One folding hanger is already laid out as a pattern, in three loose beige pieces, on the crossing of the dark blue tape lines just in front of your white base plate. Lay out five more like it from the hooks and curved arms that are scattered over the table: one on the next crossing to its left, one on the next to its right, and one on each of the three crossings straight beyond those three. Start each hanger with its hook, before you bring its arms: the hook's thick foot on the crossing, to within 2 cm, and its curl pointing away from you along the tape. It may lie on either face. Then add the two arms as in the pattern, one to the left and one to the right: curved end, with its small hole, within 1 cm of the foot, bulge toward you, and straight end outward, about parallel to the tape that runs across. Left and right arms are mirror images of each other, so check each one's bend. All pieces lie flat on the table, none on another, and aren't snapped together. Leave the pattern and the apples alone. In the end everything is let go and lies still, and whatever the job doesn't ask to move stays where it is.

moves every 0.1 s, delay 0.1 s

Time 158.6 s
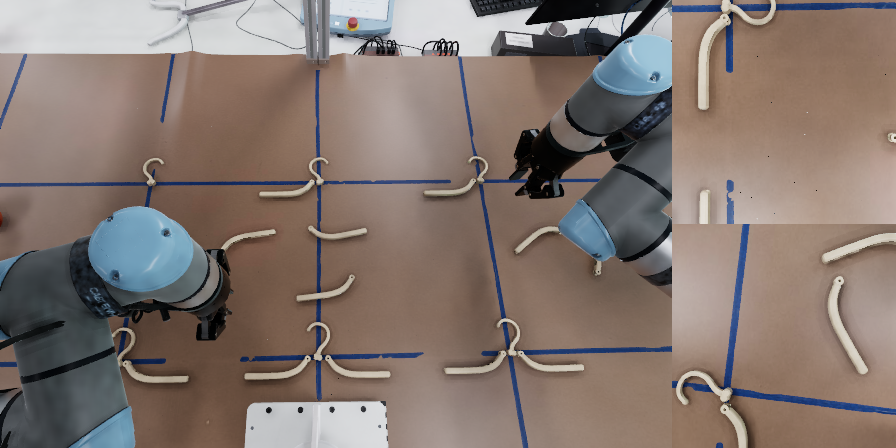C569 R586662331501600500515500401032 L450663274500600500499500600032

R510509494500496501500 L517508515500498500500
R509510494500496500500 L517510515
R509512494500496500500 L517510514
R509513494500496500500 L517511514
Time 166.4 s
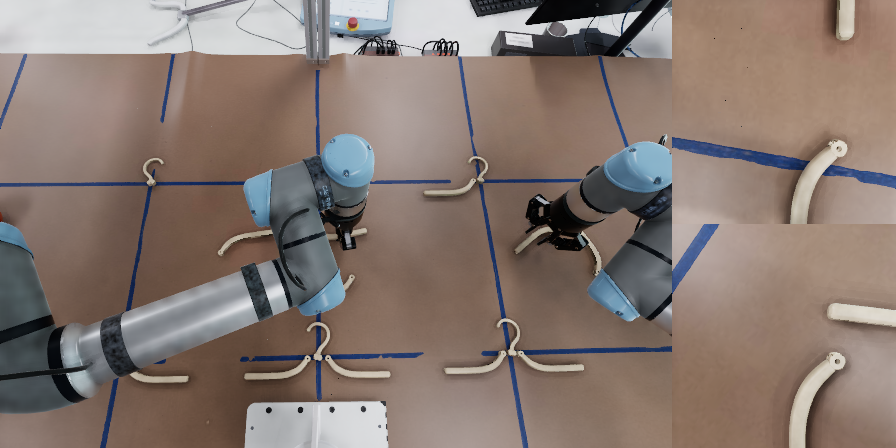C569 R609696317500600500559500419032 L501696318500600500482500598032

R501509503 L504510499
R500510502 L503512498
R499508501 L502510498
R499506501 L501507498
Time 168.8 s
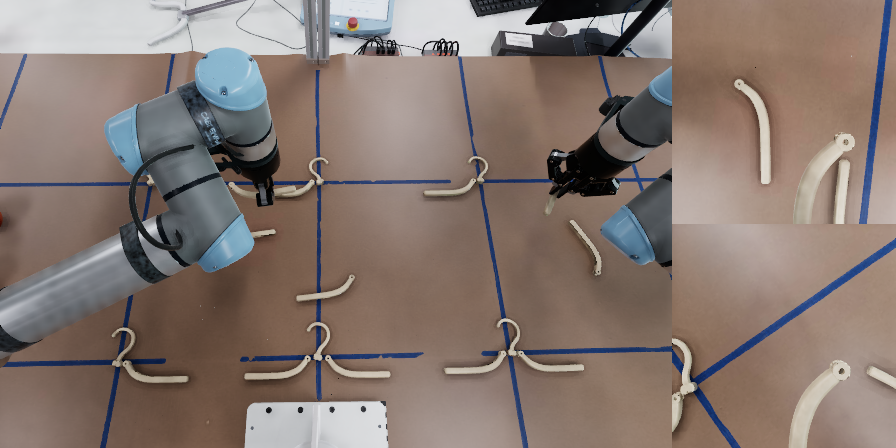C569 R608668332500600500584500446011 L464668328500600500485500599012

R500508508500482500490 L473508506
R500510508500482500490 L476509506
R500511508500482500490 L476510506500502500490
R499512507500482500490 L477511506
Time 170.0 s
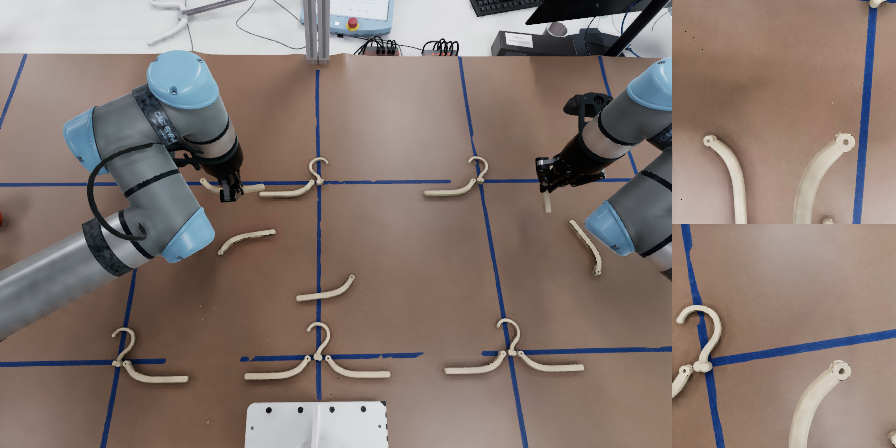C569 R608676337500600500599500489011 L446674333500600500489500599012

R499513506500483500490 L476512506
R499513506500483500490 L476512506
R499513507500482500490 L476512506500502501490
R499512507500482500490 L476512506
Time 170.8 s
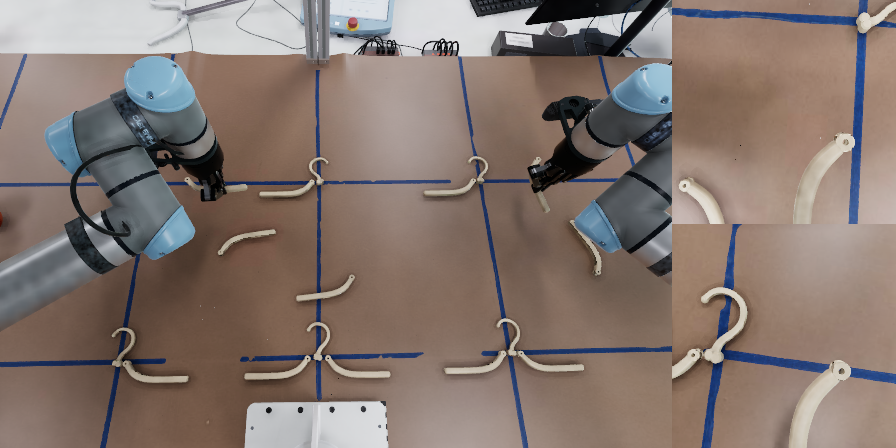C569 R607682341499600500598501519011 L436680336500600500492500600012

R499511506500475500490 L476512505500502500490
R499510506500475500490 L476512505
R499510505500474500490 L476512505
R499509505500474499490 L476512506500502500490
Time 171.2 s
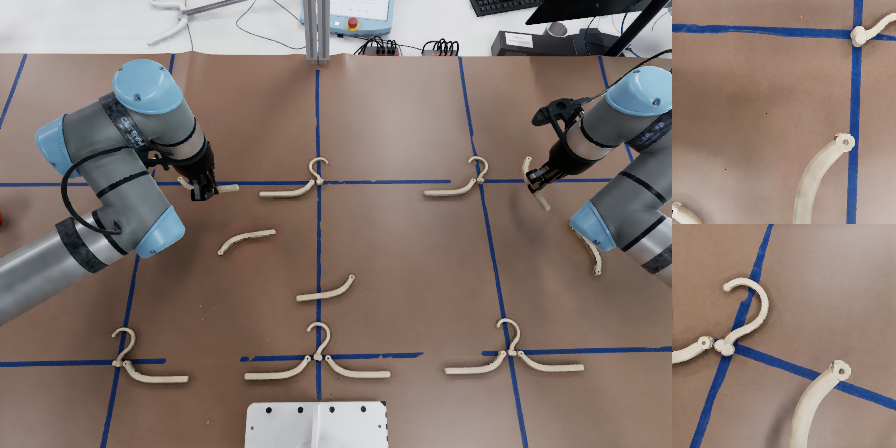C569 R607684342499600500592501539011 L431682337500600500494500600012

R499509504500474499490 L476512506
R500508504500474499490 L476512506
R500508504500474500490 L476512506500502501490
R500507504500474500490 L476512506
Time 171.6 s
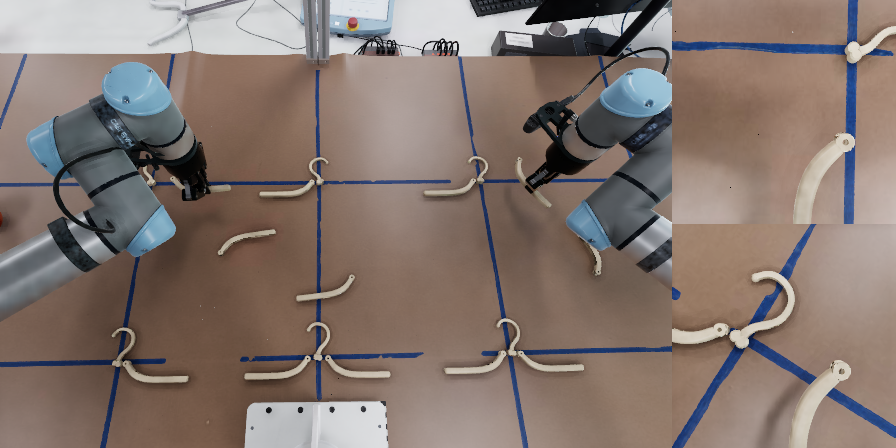C569 R607687343500600499582500557011 L425685338500600500495500600012

R500507504500475500490 L476512505
R499506503500475500490 L477511505499502500490
R499504502500481500490 L482509504
R499504502500481500490 L483508504
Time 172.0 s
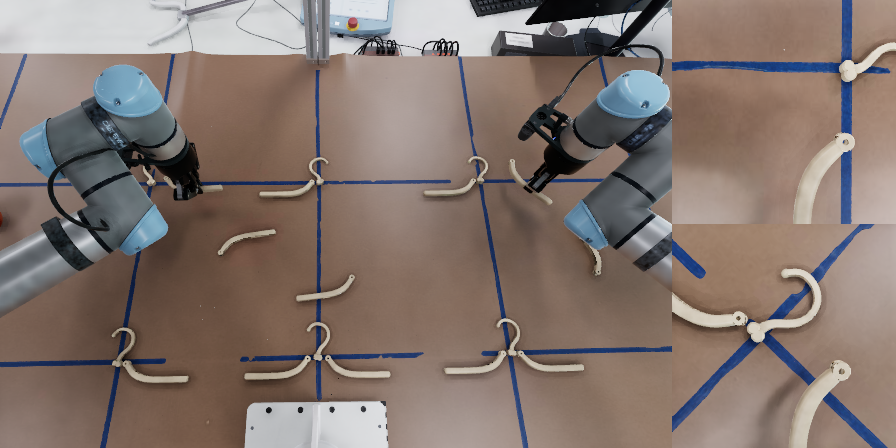C569 R607688344500600500568500573011 L420688340500600500497500600012

R499504502500481500490 L484507503
R499503501500484500490 L487506502
R499503501500482500490 L487506502500501500490
R499503501500481500490 L488506502
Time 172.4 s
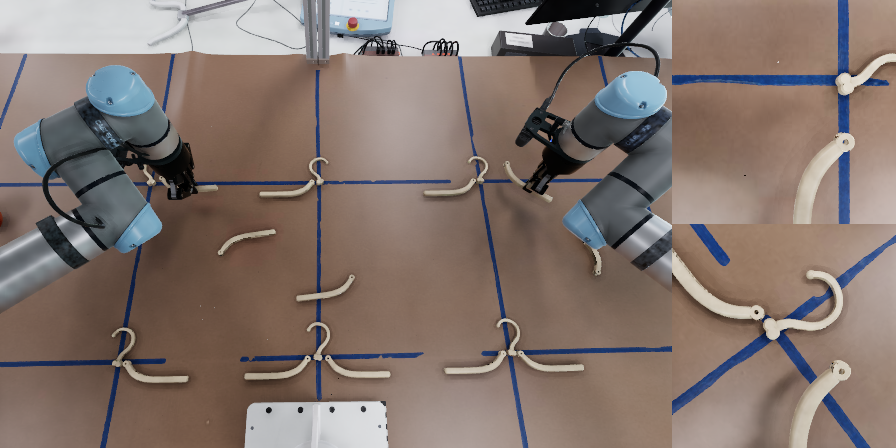C569 R607689344500600500558500582011 L417689340500600500497500600012

R499503501500484500490 L490505502
R499503501500482500490 L490505502
R499503501500481500490 L490505502500501501490
R499502501500485500490 L491504501
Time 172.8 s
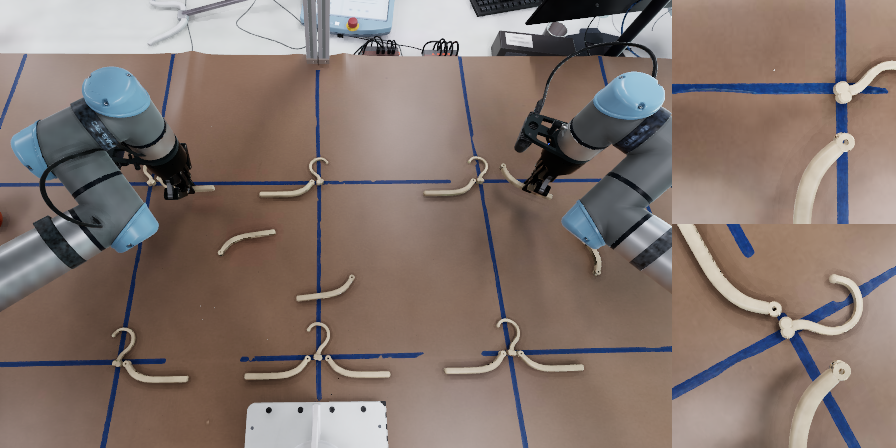C569 R607690345500600500544500590011 L415690341500600500498500600012

R499502501500483500490 L491504501
R500503501500482500490 L491504502500502500490
R500502501500485500490 L492503501
R500502501500482500490 L492503501
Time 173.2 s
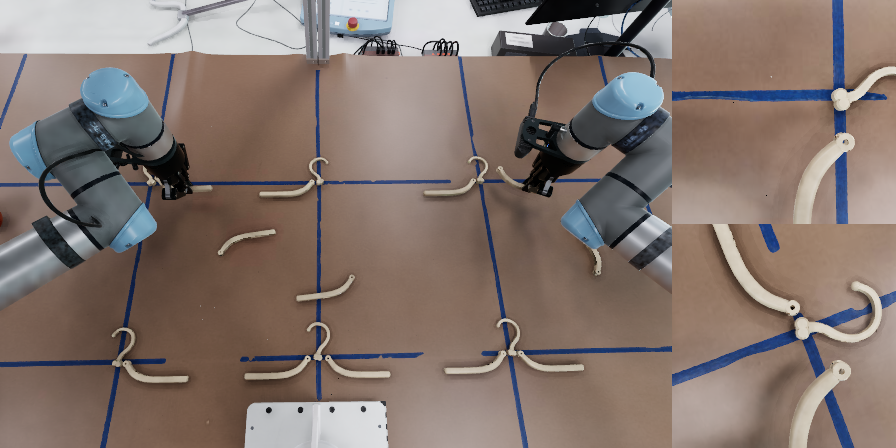C569 R607690345500600500533500595011 L414691341500600500499500600012

R499502501500481500490 L492503501
R499502501500484500490 L493502501
R499503501500485500490 L494502501
R499503502500486500490 L494502500
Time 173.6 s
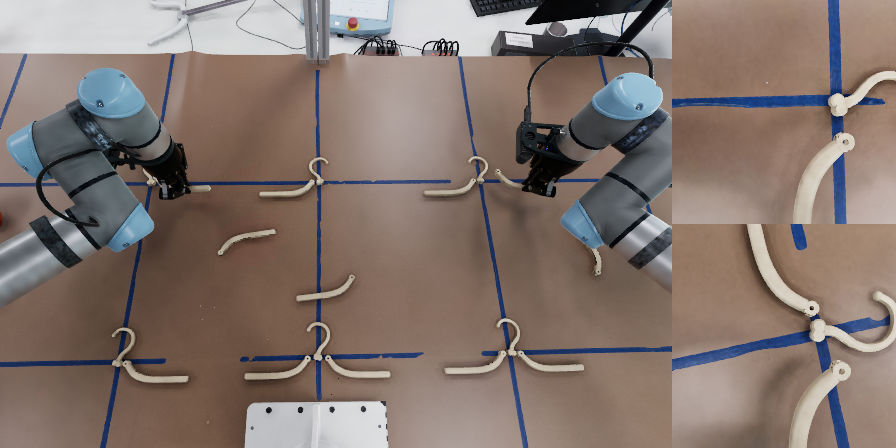C569 R607691345500600500517500599011 L412692342500600500500500600012

R499504502500486500490 L495502500500501501490
R499504502500488500490 L495502500
R499503501500491500490 L495502500
R499503501500494500490 L494503500
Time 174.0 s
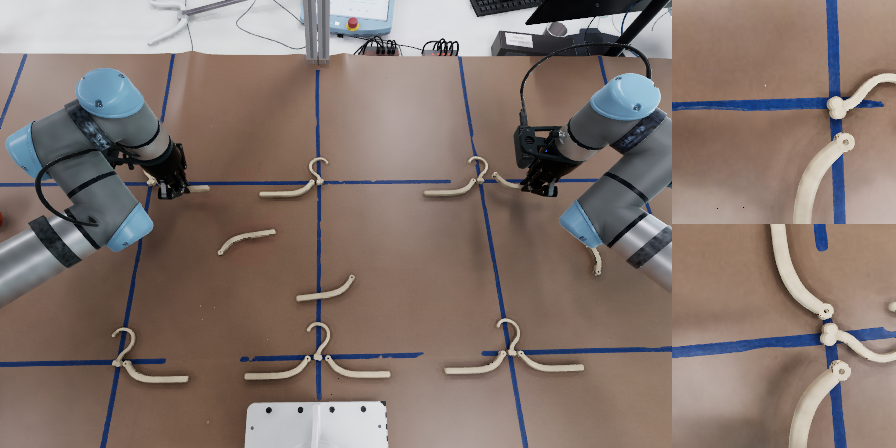C569 R607692346500600500507500600011 L412692342500600500501500600012

R499502501500497500490 L494503500
R500502501 L494503500
R500502501 L494503501
R500502501 L494503501
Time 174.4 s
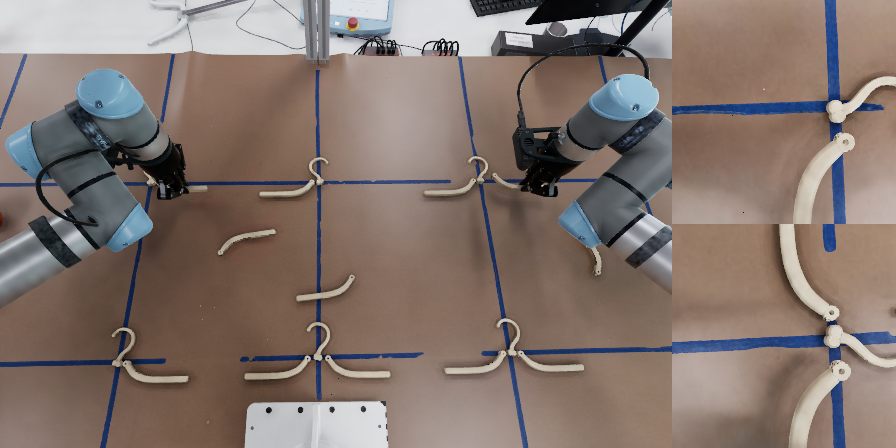C569 R607692346500600500502500600011 L411693342500600500501500600012

R499502501 L493502501
R499502501 L493502501
R499502501 L493502501
R499502501 L494502500
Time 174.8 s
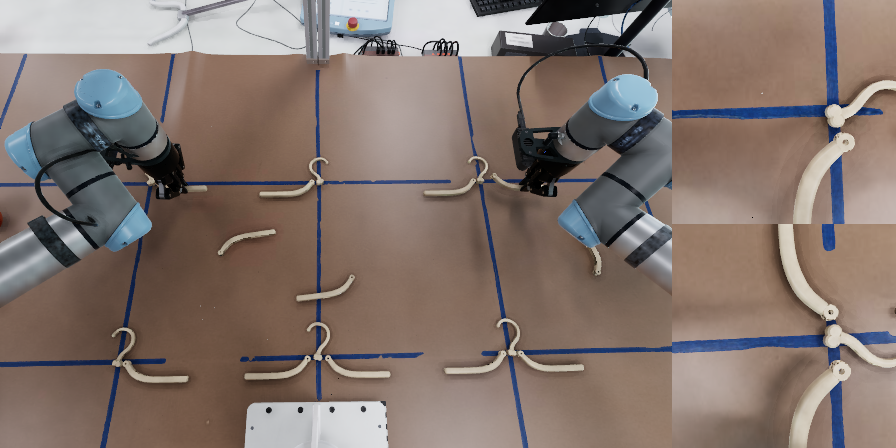C569 R607693346500600500502500600011 L410693342500600500501500600012

R499502501 L495502500
L496502500
L496502500
L497501500
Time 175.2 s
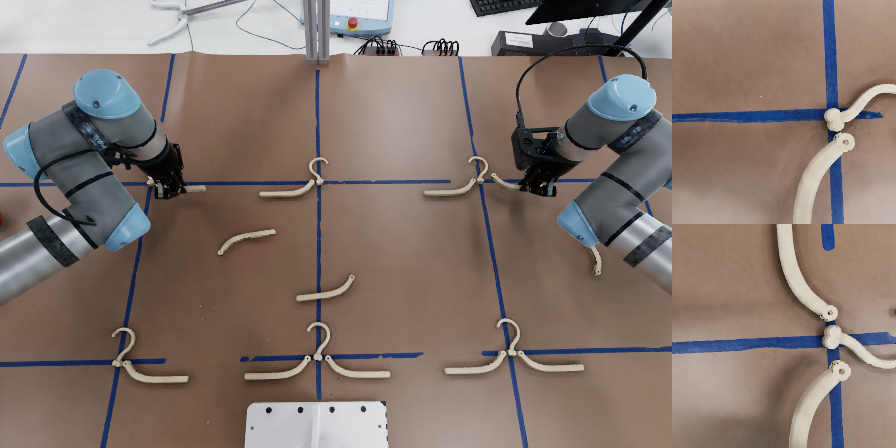C569 R607693347500600500502500600011 L410693343500600500501500600012

L497501499
L498500499
hold
hold
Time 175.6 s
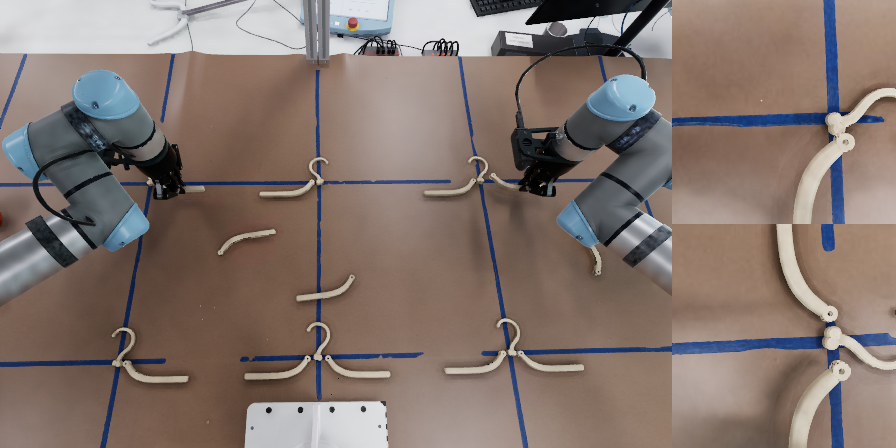C569 R606693347500600500502500600011 L409694342499600500501500600012

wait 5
R499503500 L504503500
R498506500 L508505499
R498509500500499500490 L508509499
R499512500 L509513499
R500513500 L507515499
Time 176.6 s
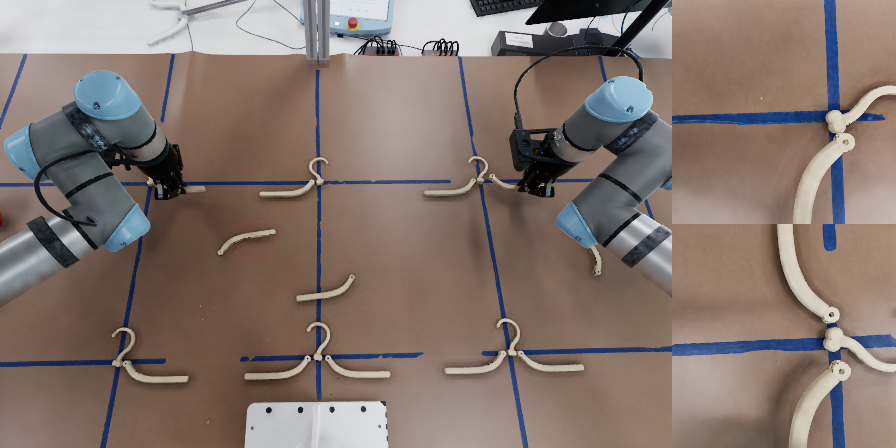C569 R606694347500600500502500600011 L409694342499600500501500600012

R500513500 L505515499
R500510500 L503512499
R500507500 L502508499
R500504500 L502505499
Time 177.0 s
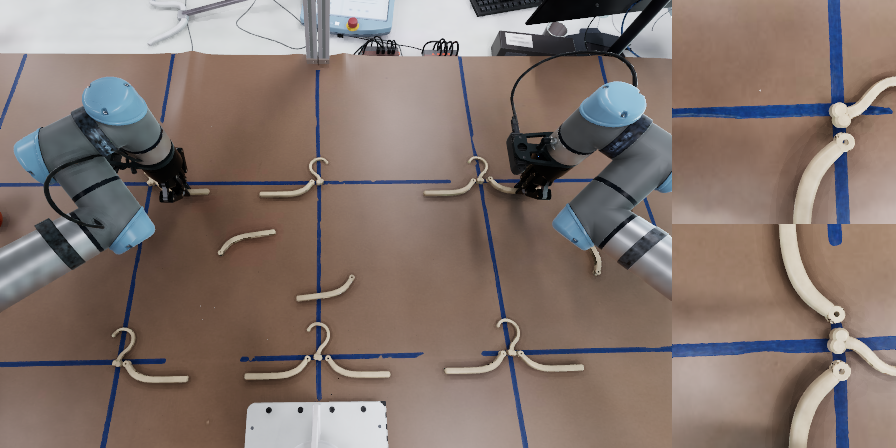C569 R606697347500600500501500600011 L410697342499600500501500600012

R500502500 L502503499
R500502500500500500514 L502503499500500499514
R500501500500500500514 L502503499500500499514
R500486500500500500514 L502488499500500500514
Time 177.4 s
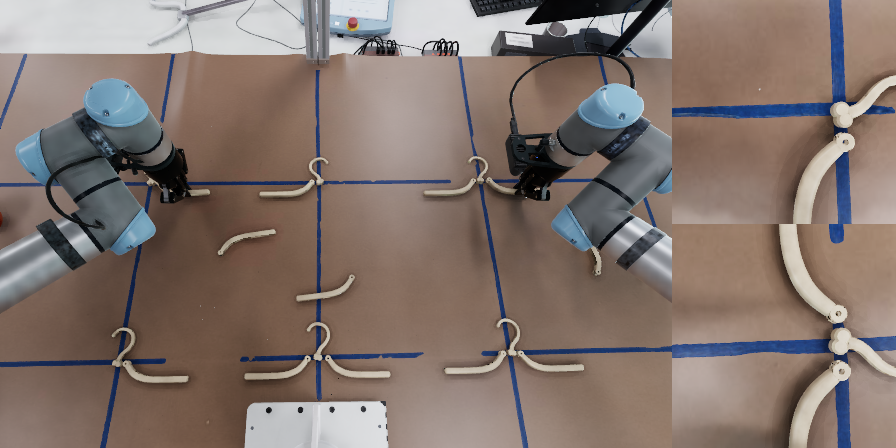C569 R606698347500600500501500600011 L411698342500600500501500600012

R500470500500500500514 L501472499500500500514
R510457500500500500507 L518459487500499499513
R521449500 L534450477500499498500
R531446500 L549447466500498496500
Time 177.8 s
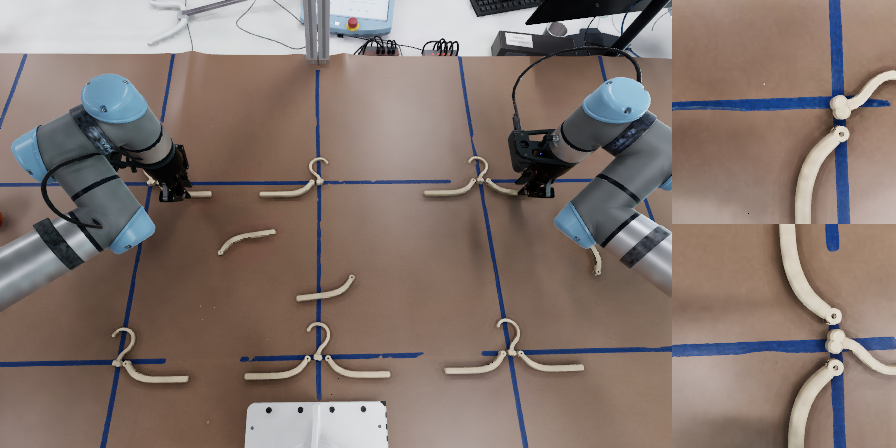C569 R606693347500600500501500600025 L413693341500600500501500600025

R537445500 L560446458500497495500
R530458500500500500520 L549460464499498496507
R521470499500500500520 L539475472500497497507
R513482499500500500520 L529490480500497498507
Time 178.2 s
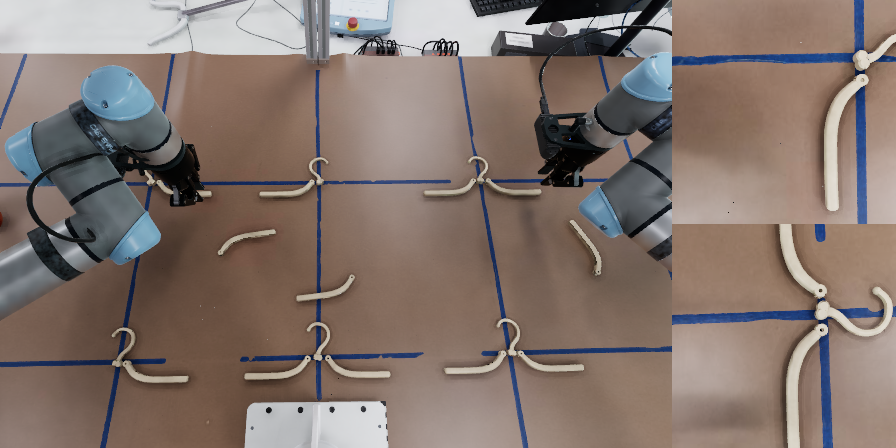C569 R614681347500600500501500600025 L425682333504600500499500600025

R507490499500500500520 L522501484500497499507
R504494500500500500507 L519507487500497499500
R502496500 L518510488500497499500
R501497500 L518512488500497500500
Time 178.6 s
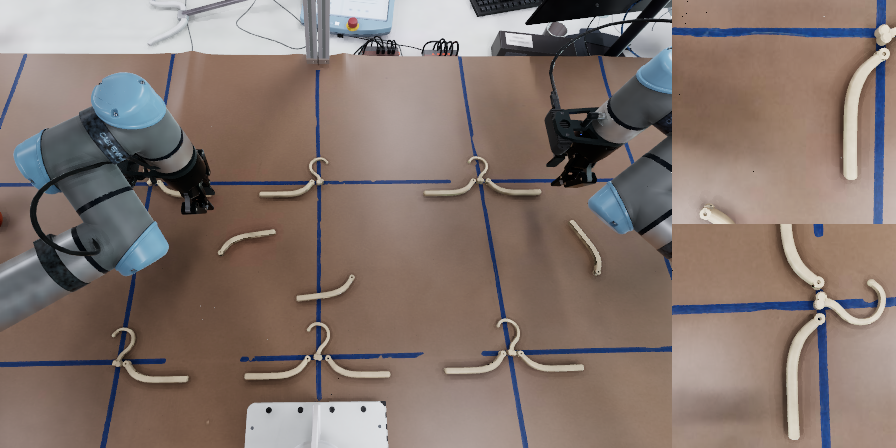C569 R616678347500600499501501600045 L431681329505600500497500600032

L517513489500496500500
L517514489500496500500
L517514489500496500500
L517514489500496500500
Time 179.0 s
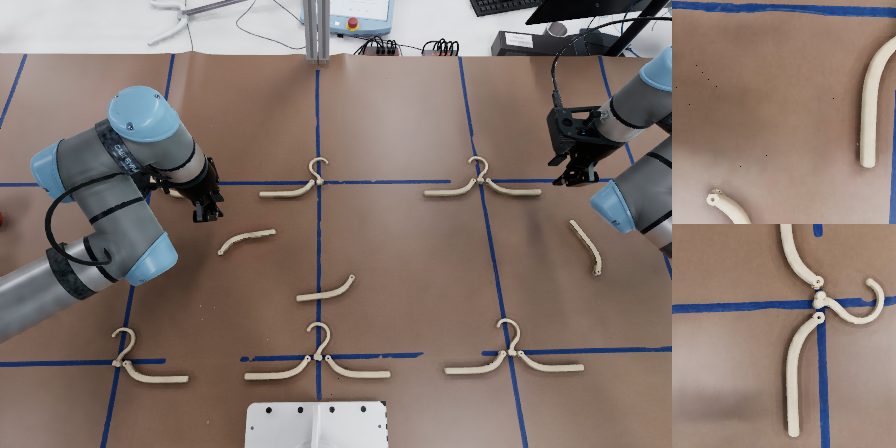C569 R616678347500600499501501600045 L435683327505600500494500600032

L517514489500496500500
R500500500 L516514489500496500500
L512510491
L512510492
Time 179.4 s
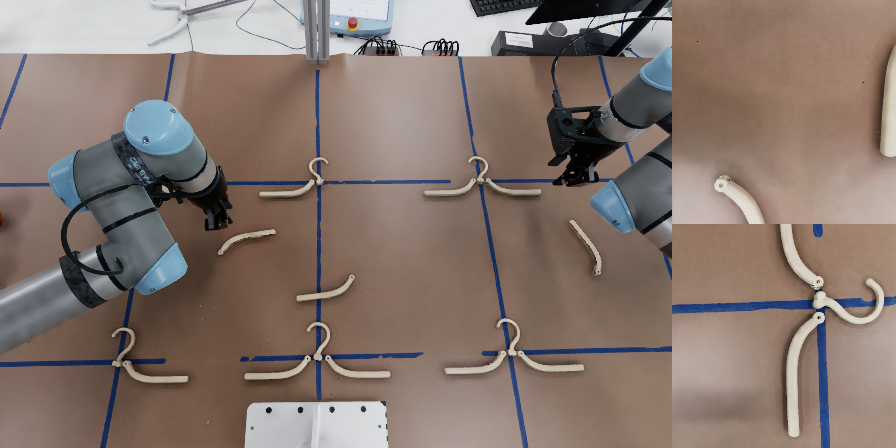C569 R616678347500600499501501600045 L439687324505600500490500600032

L511509492500498500500
L509507494
L509508494500498500500
L509507494500497500500
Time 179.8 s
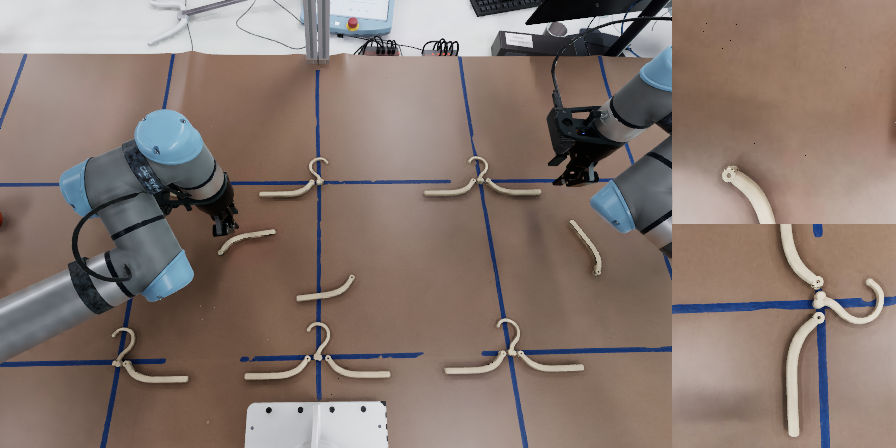C569 R616678347500600499501501600045 L442689322505600500489500599032

L508506495
L508506495
L507506495500497500500
L506505496
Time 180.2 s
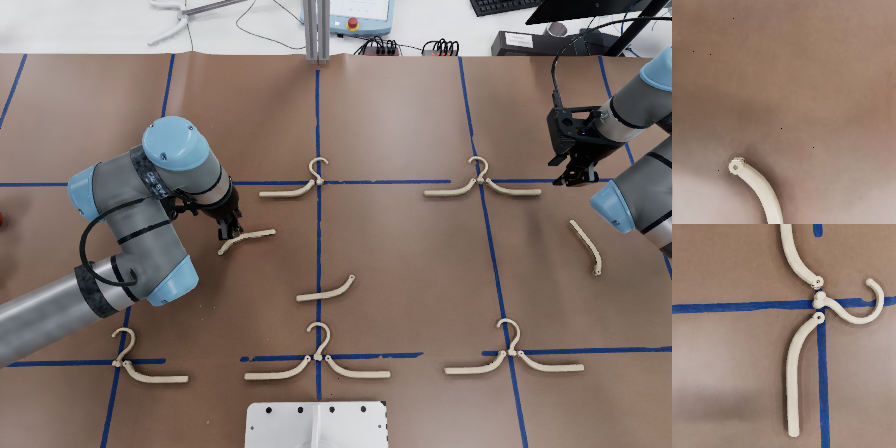C569 R616678347500600499501501600045 L444691321505600500486500599032

R500499500 L506505496
L506505496500497501500
L505504497
L505503497
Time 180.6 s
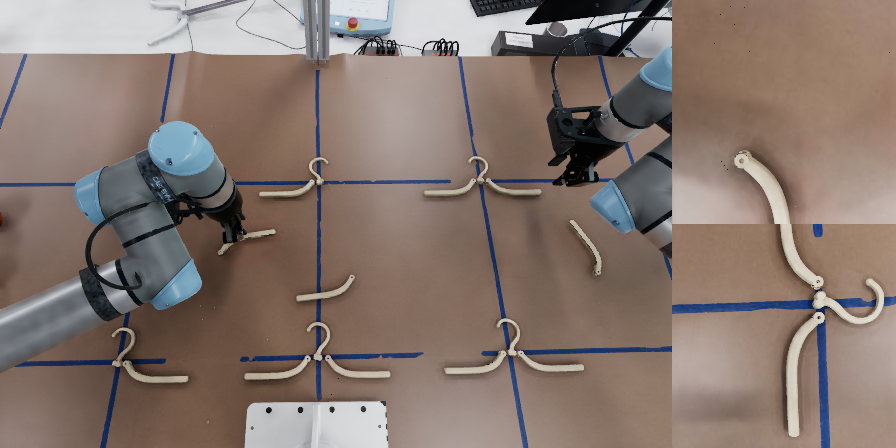C569 R616678347500600499501501600045 L446692320505600500484500599032

L504503497500497500500
L503503498
L503503498
L503503498500497500500
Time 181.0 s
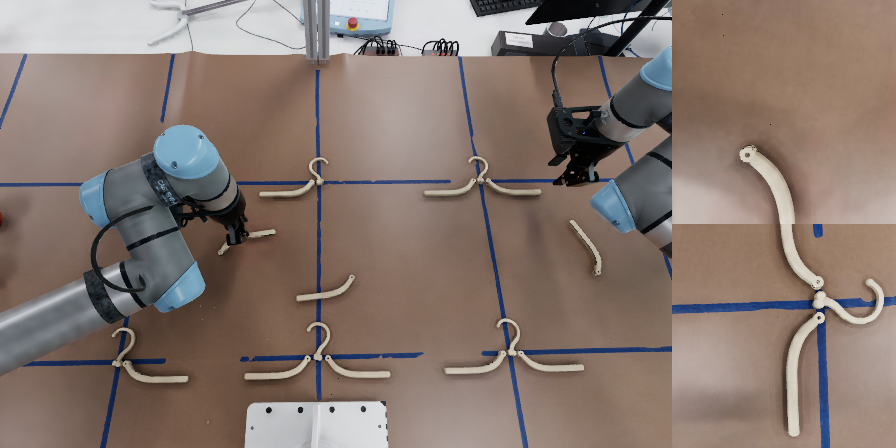C569 R616677347500600499501501600045 L447693319505600500483500598032

L502502498
L503502498
L503502499500497500500
L502502499
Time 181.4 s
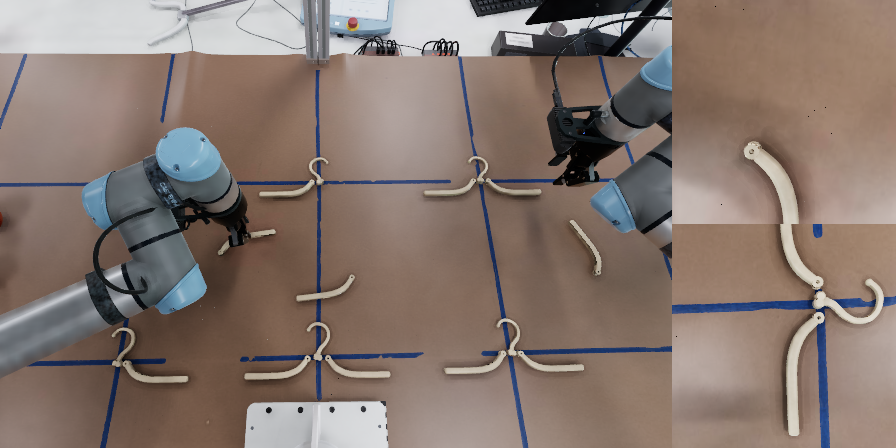C569 R616677347500600499501501600045 L448694318505600501480501598032

R500500500 L502502499
L502502499
L502502499
L503501498
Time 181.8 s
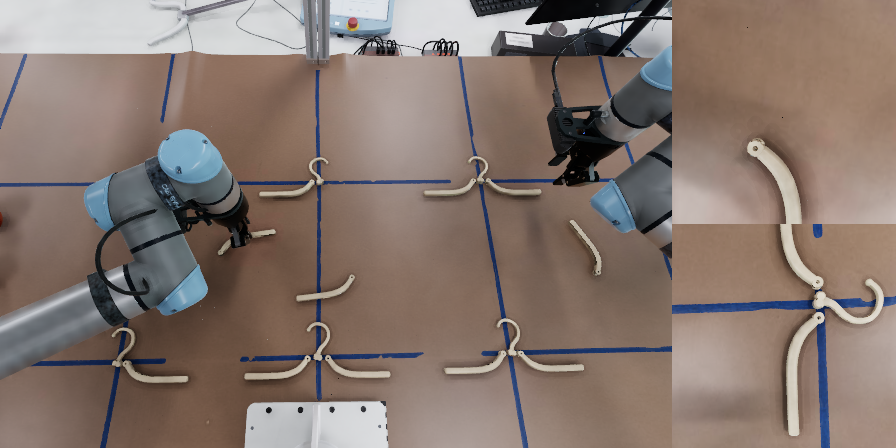C569 R616677347500600499501501600045 L448695318505600501479501598032

L503501498
L503502498
L503502498
L503502499
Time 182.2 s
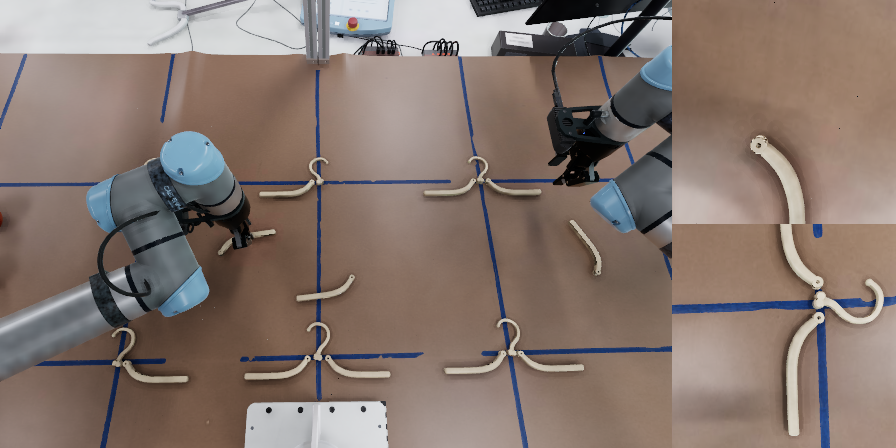C569 R616677347500600499501501600045 L449695318505600501479501598032

L503502499
L502502499
L501501499
hold
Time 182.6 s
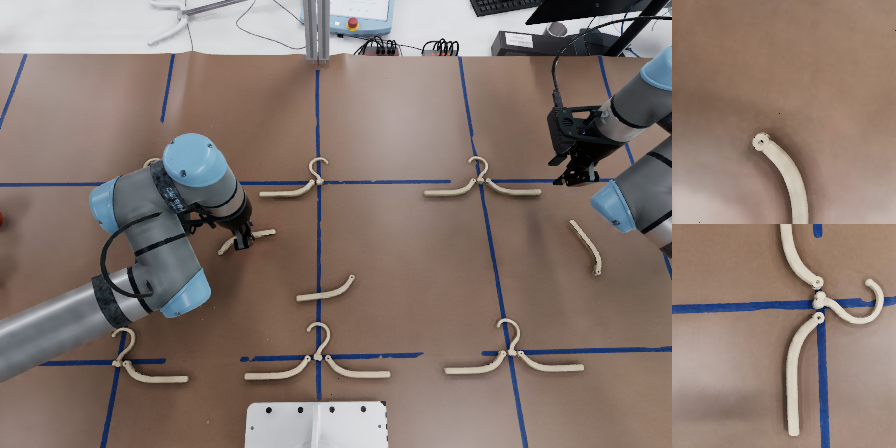C569 R616677347500600499501501600045 L450696317505600501479501598032

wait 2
L500503500
L501507500
L501510500
L501512501
L501509501
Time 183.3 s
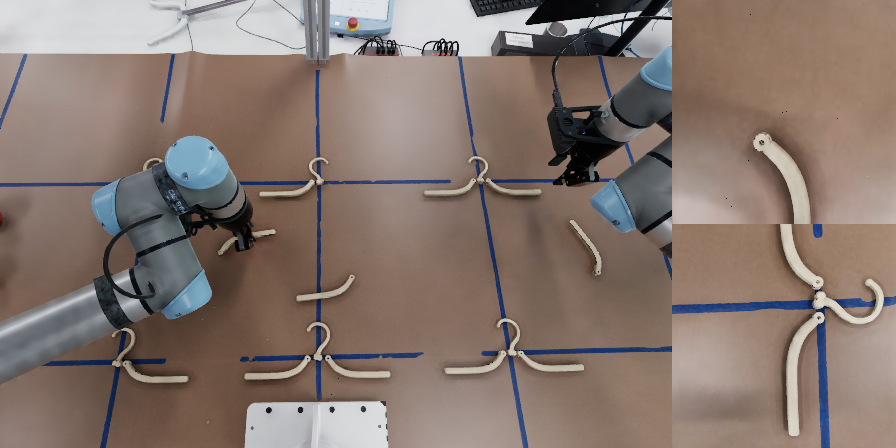C569 R616677347500600499501501600045 L450697317505600501479500598032

L500506501
L500504500500500500468
L500503500500500500468
L500502500500500500468
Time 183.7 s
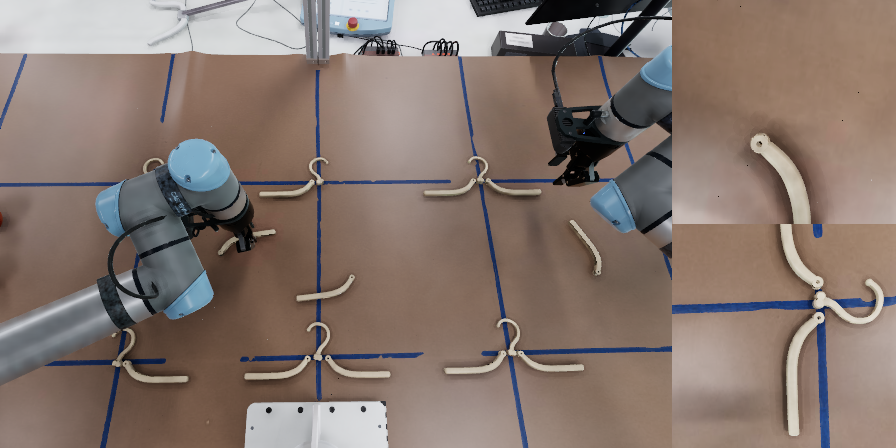C569 R616677347500600499501501600045 L450699317505600501479500598032

hold
L500486500500500500477
L500470500500500500490
L480458506500496500490
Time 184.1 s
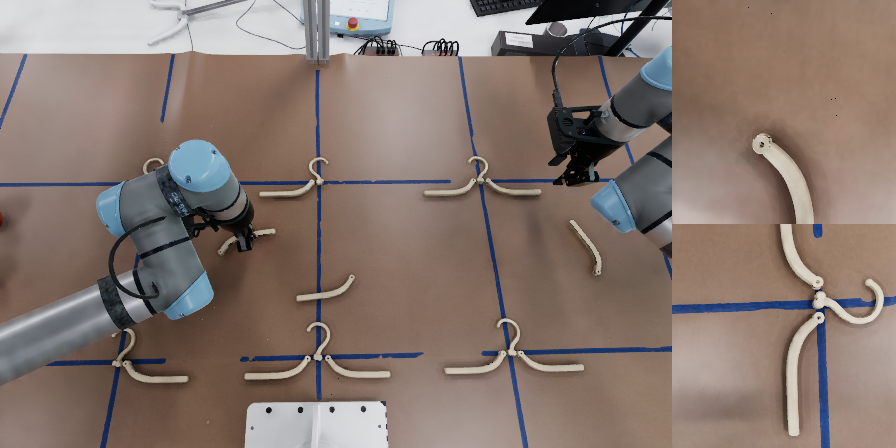C569 R616677347500600499501501600045 L450699317505600501479500598011

L458449514500491500490
L438447520500484500490
L446459517500485500490
L439458519500481500490
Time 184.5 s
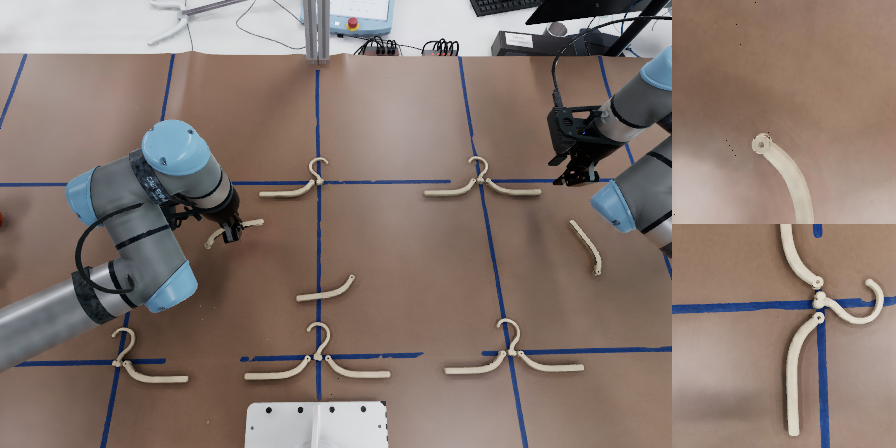C569 R616677347500600499501501600045 L443688319505600501473501596011

L435457520500477500490
L427453523500474500490
L441462519500479500490
L437460520500477500490
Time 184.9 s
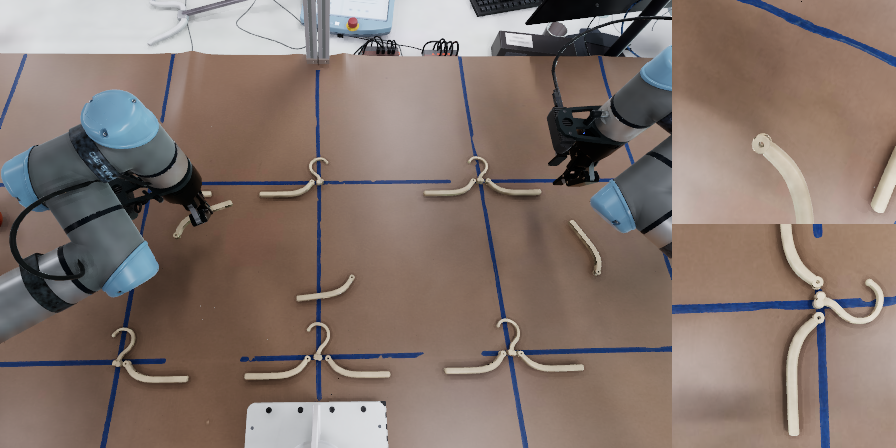C569 R616677347500600499501501600045 L428678324505600502456501590011

L434458520500476500490
L442470518500476501490
L451482515500477501490
L462494511500479500490
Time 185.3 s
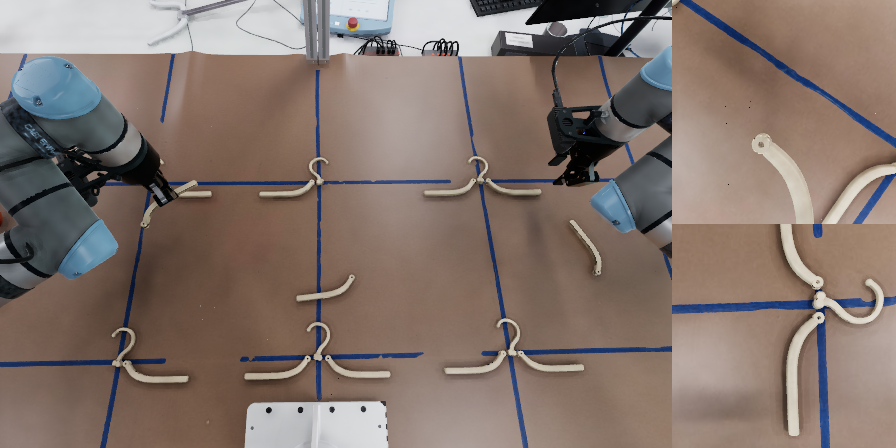C569 R616677347500600499501501600045 L415670328505600503442501582011

L470503509500481500490
L475507507500478500490
L476510507500475500490
L477512507500472500490
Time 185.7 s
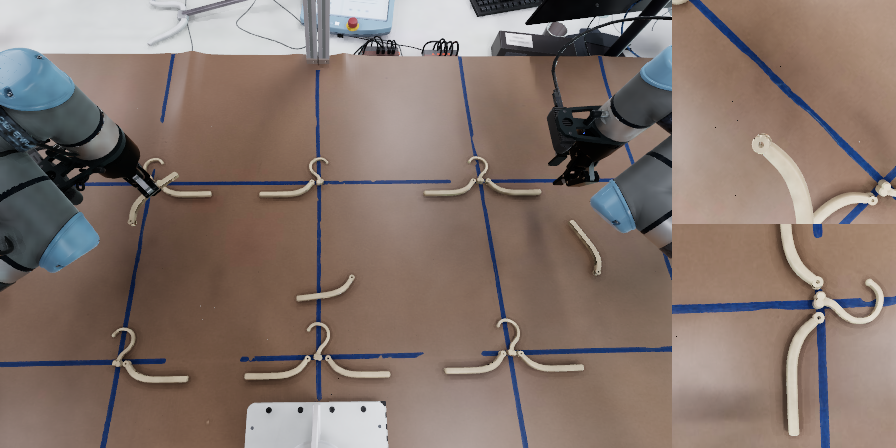C569 R616677347500600499501501600045 L406669330504600503427500569011

L477512507500470500490
L477512507500469500490
L477512507500469500490
L477512507500468500490
